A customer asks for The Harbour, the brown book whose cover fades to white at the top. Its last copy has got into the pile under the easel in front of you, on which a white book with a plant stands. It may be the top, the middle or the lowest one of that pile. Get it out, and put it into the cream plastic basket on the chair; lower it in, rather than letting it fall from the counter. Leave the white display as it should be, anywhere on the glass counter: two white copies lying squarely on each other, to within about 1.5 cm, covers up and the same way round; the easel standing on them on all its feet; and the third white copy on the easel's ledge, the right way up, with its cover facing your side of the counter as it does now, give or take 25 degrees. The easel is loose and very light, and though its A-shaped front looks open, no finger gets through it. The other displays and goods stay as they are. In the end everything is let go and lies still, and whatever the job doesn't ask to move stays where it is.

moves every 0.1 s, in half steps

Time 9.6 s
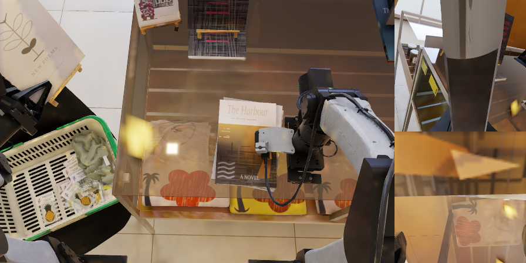C568 R554692308500600494505506600098 L425656338556510583579462451012

R507498547514502498500 L500504498
R506498536510502499500 L498504498
R505498530508502499500
R505500528508502499500
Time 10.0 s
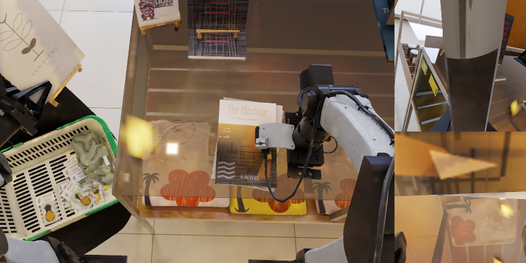C568 R555692311500600497505503600098 L425656338556510583579462451012

R489500527508500499500
R474500521
R460500517
R451500514500502502500
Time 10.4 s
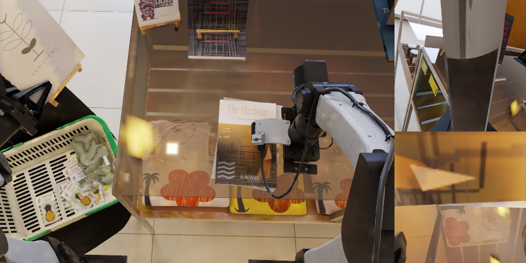C568 R552692314501600499504501600098 L425656338556510583579462451012

R449502512500510502500
R451504512500516502500
R449504510500524502500
R449504510500528502500
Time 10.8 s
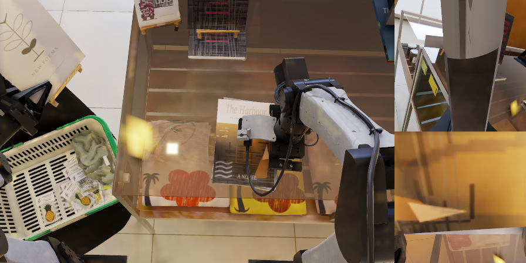C568 R546692316502600499509501600098 L425656337556510583579462451012

R461502509500522502500
R474502505500516502500
R484502502500512504500
R486502502500508504500
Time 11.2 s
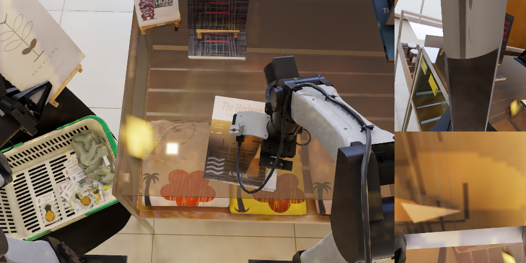C568 R543693316502600499516500599098 L425656337556510583579462451012

R488500501
R488500501
R488502501
R488502501
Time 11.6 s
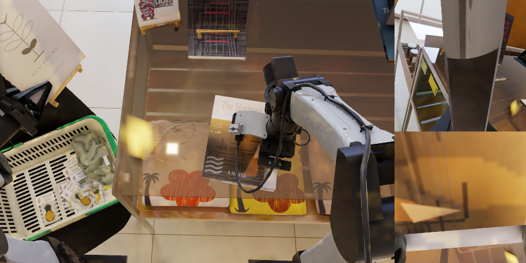C568 R542693316502600499518500598098 L425656337556510583579462451012

R490500501
R494500501
R494500501
R496500500
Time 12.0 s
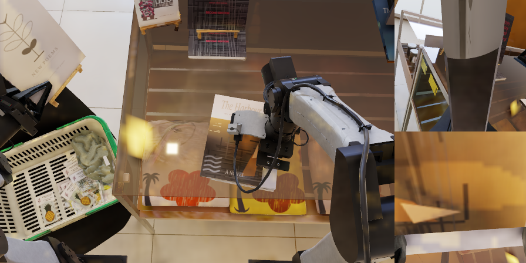C568 R542693316501600499518500598098 L425656337556510583579462452012

hold
hold
hold
hold
R482500504500508500500
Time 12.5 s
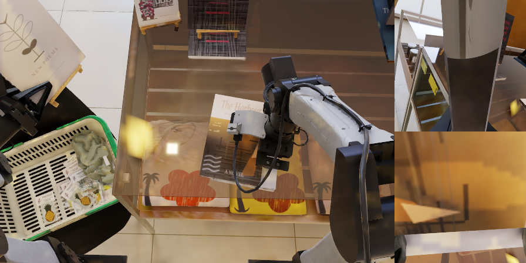C568 R541693316501600499518500598098 L425656337556510582579462452012

R464500506500516500500
R449500510500526500500
R447500510500532500500
R449500510500536498500
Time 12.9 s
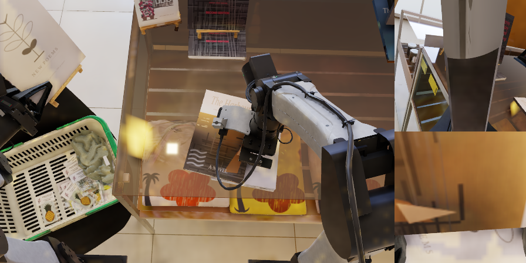C568 R533693318500600500527500596098 L425656337556510582579462452012

R453500509498538498500
R451500510498540498500
R453498507498540498500
R450498506498534498500
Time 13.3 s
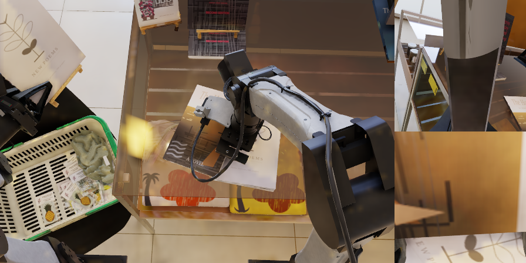C568 R523693321499600501541499591098 L425656337556510582579462452012

R448500504496526496500
R448500504496520496500
R448500504493514495500
R450500502493510495500
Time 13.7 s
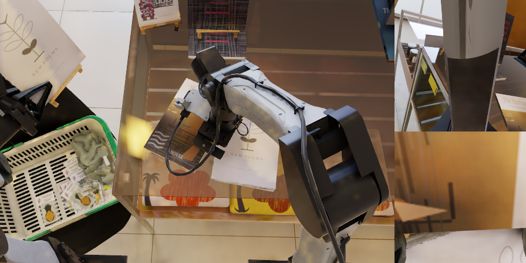C568 R511693324498600502548499588098 L425656337556510582579462452012

R450500502493508495500
R459502497495506494500
R469502495495506494500
R491502491493504493500
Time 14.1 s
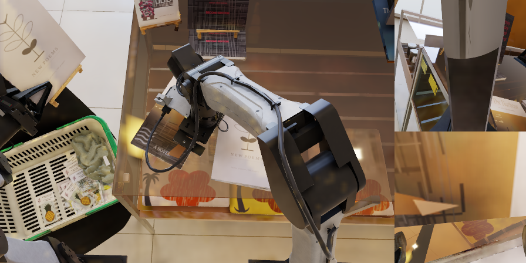C568 R502693325497600503549499587098 L425656337556510582579462452012

R507502491493504493500
R517502488493504491500
R519502488493504491500
R519502490493502493500
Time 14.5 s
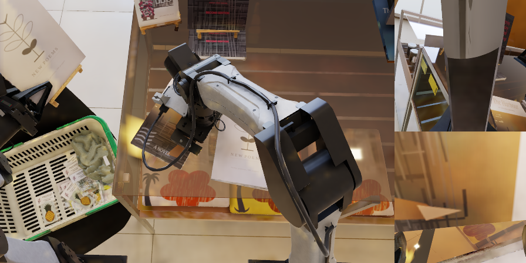C568 R501693325497600502550500587098 L425656337556510582579462452012

R517502490495502493500
R515502492495502493500
R511502495497500494500
R510502499
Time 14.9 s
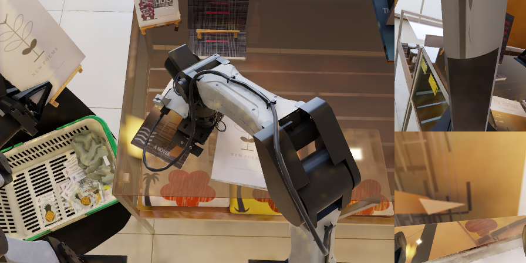C568 R502693324499600499550501587098 L425656337556510582579462452012

R506500501
R504500502
hold
hold
R501504488502496498494
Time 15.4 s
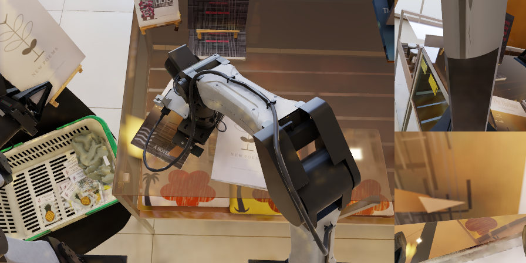C568 R503693324500600499550501587097 L425656337556510582579462452012

R499508474502490500494
R501514470500490500488
R499518472502490502488
R493512493507492505491
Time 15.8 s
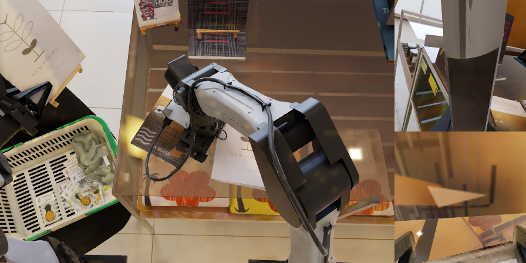C568 R504697319503600495548503588082 L425656337556510582579462452012

R490512503509494507500
R491506507509496505500
R493502505509496505500
R494500503506496503500
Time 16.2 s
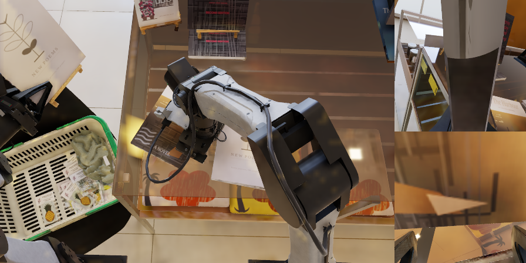C568 R504698319502600497548502588080 L425656337556510582579462452012

R496500500504496504500
R486500504504496504500
R475500509504496504500
R458498517504496504500
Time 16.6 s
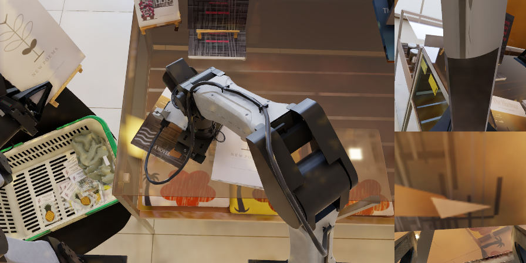C568 R502698320502600498547501588080 L425656337556510582579462452012

R443498529504496504500
R434498536
R431500534502498502500
R433500530
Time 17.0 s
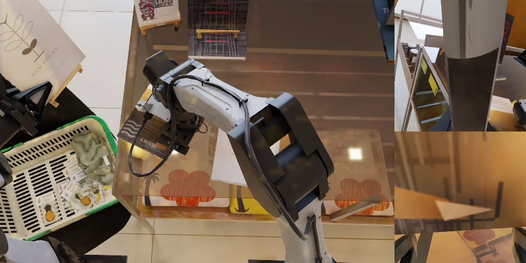C568 R492698325500600500544499590080 L425656337556510582579462452012

R433500528498498500500
R435500526
R437502525
R453502515
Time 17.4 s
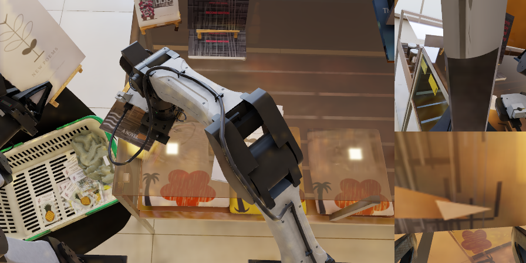C568 R481697331500600501542499591080 L425656337556510582579462452012

R469504508
R486504498
R491504495
R503490490
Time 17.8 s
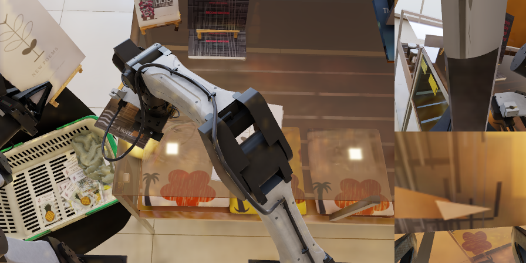C568 R479697332501600501542499591080 L425656337556510582579462452012

R512476484
R522424481
R531372476
R555340473505510506500
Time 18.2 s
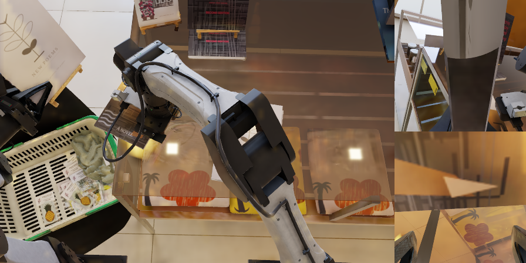C568 R482692329503600498542501591080 L425656337556510582579462452012

R572324476511520511500
R619354466518538514500
R656398456518554514500
R674432454520564514506
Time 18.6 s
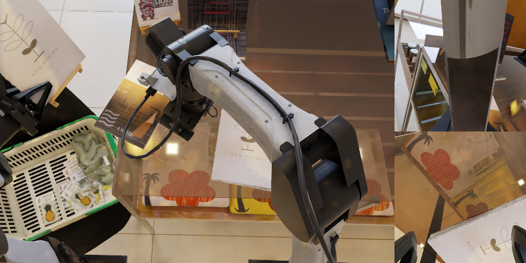C568 R501670322499600504558498582081 L425656337556510582579462452012

R662440471530566517506
R655438482539568520507
R653436482541568519500
R655436482541568519505
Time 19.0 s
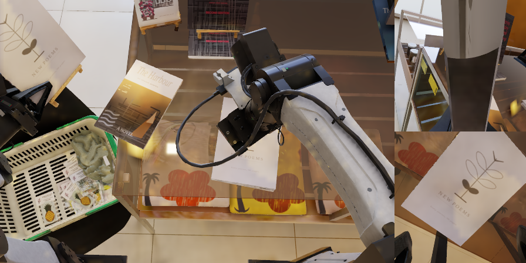C568 R529662315496598518583493555089 L425656337556510582579462452012

R655438480538566518500
R656442478538564518505
R654444474536562518500
R648444471536556518505
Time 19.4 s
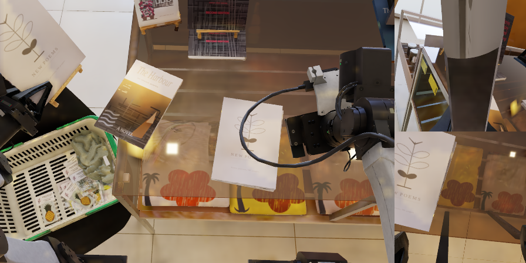C568 R558653310502594535599492515095 L425656337556510582579462452012

R644444471534552518500
R585462484526526513500
R526476499519504508500
R483480514517488504500
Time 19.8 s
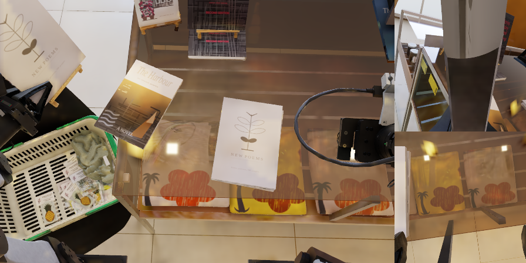C568 R574649306506591541600497492097 L425656337556510582579462452012

R482480514515488504500
R485480514514490502500
R487480512514492500500
R493482511512494501500
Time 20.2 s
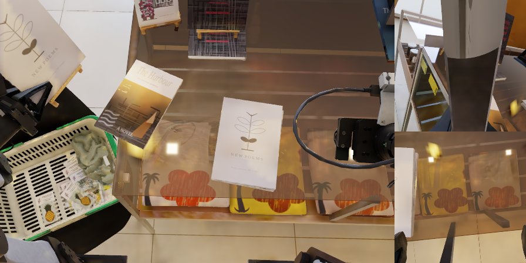C568 R573648306503590544600498496097 L425656337556510582579462452012

R497486510510496499500
R501492510506498499500
R503496510
R505496506
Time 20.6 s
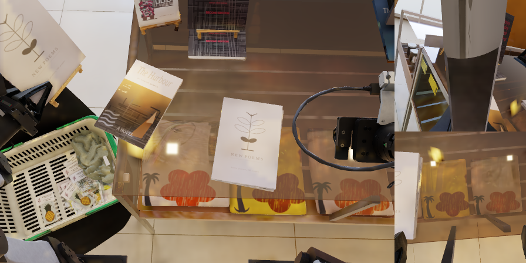C568 R572647307503589546600499497097 L425656337556510582579462452012

R504498504
hold
hold
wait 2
L553502486498516500500
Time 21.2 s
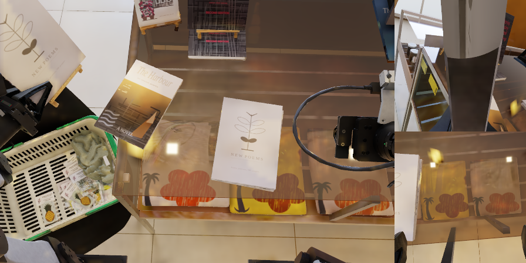C568 R572647308503588547600498497097 L426657337556510582579462451012

L604506474498532500500
L646508459500546500500
L662502453504552502500
L657498452506552501500
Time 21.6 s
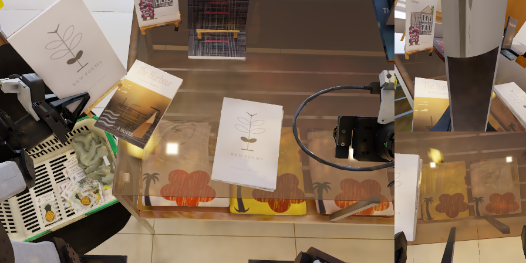C568 R572647308503588547600498497097 L447660332573512568566458437012

L654492452508554503500
L652488452510552503500
L650486455512550503500
L648488455512548501500
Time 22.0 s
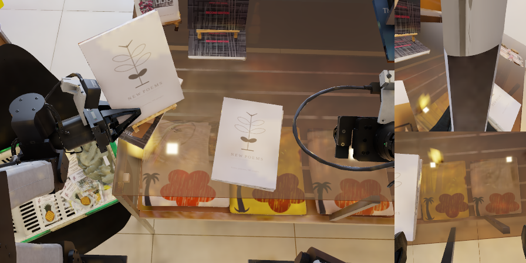C568 R572647308503588547600498497097 L474661324590512542543459420012

L644492459510546499500
L637500468506544497500
L634500478506542497500
L626498492512540497500
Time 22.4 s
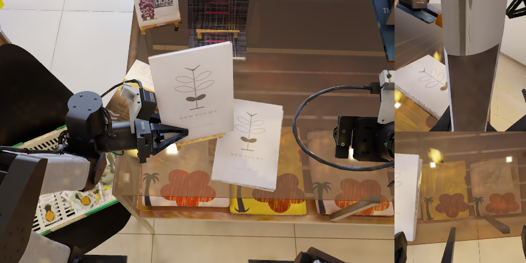C568 R572647308503588547600498497097 L497665315598513514518457412012

L616504495513538494500
L604518496511536495500
L596528493511536495500
L588532492511538493500
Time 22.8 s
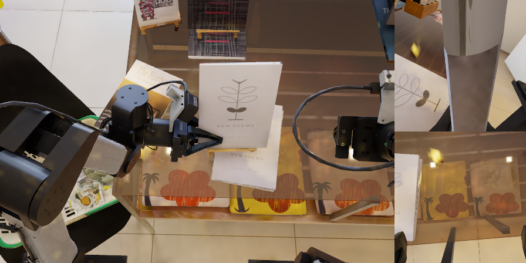C568 R572647308503588547600498497097 L514671313599514495501456410012

L581534489513538492500
L553536490513528490500
L529538491513520490500
L511522495513512490500
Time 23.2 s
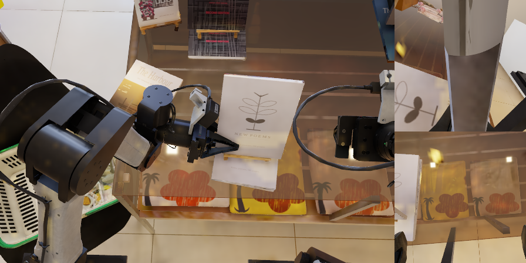C568 R572647308503588547600498497097 L521678313598512484490460409012

L507512495507508495500
L506506495502506498500
L506506497
L506506497
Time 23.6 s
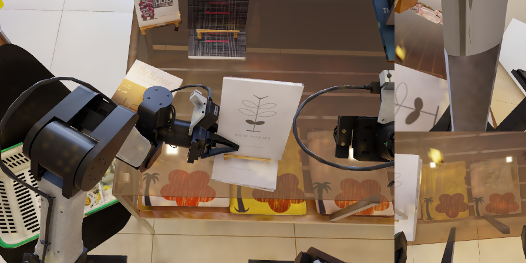C568 R572647308503588547600498497097 L521679313598511483488462408012

L506506497
L506504495
L504504496
L502504496498502500534
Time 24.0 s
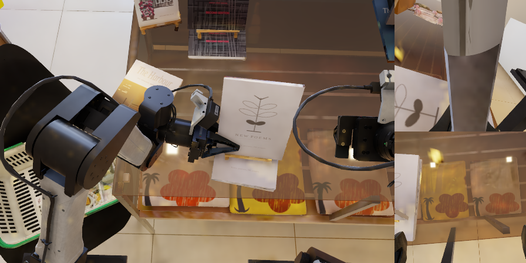C568 R572647308503588547600498497097 L522679313598510482487462408018

L502504496498502500534
L502502498498502502521
hold
hold
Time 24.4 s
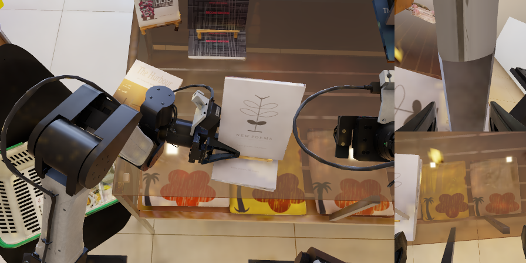C568 R572647308503588547600498497097 L522679312598510481486463408045

hold
L471484511496492502500
L442464525498484500500
L417446534498478500500
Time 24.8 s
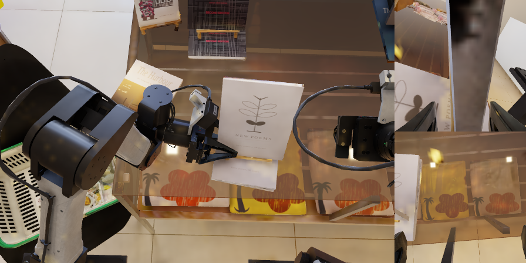C568 R572647308503588547600498497097 L519678314598511483489461409045

L402432542500474500500
L390448539482470504500
L381470530461468509500
L366496524437464513500
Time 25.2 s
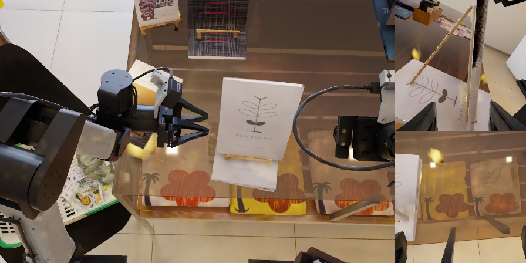C568 R572647308503588547600498497097 L502669322599511499505456410045

L359506520421462515500
L357512515413462514500
L358512510409462513500
L360508510409462511500
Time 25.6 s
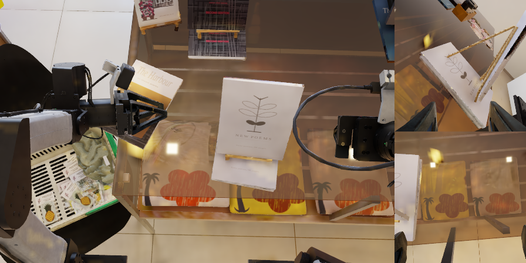C568 R572647308503588547600498497097 L480669330596521516527429435045

L359506502407462511500
L355508499403460511500
L352516495399458512500
L365536483399464512500
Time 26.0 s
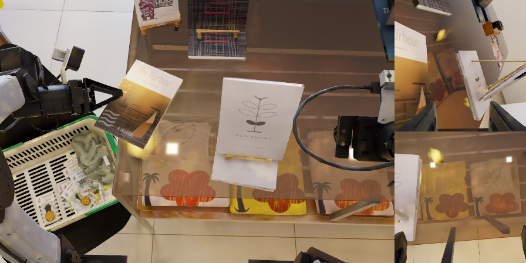C568 R572647308503588547600498497097 L456667337589534529542414471045

L382544475406472509500
L408562470424490507500
L422576469442504505500
L437592463460518503507
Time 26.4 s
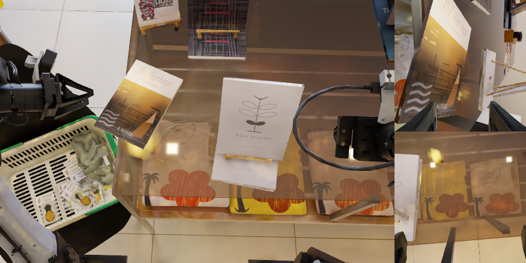C568 R572647308503588547600498497097 L440677340585546523548412501046

L445598460472526499507
L465576460480522498500
L483552460486514498500
L498518462488508497500
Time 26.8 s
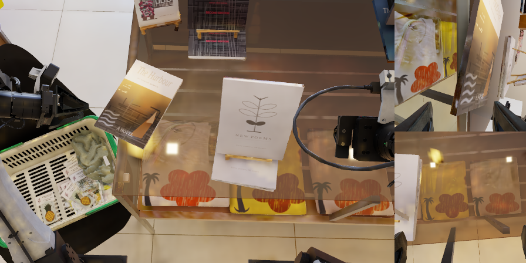C568 R572647308503588547600498497097 L434690338586549513549413500051

L499502470487504495500
L499502472485500494500
L501500472483500494500
L499500472481500494500
